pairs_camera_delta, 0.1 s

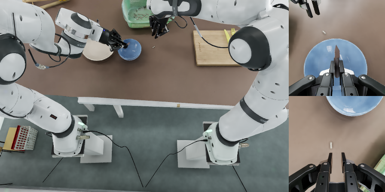R 61 -340 1039, -21 46 86, -65 -72 23, 21. L -105 -271 1005, 76 21 61, 4 93 -37, 11. Camera 923, 0 -37 -93

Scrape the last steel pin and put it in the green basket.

R: position x=+0 y=+10 z=+5 rotation rx=+0.3 ry=+1.2 rz=-2.1 grip=-1 | L: rotation rx=+0.0 ry=+0.0 rz=+0.0 grip=-11
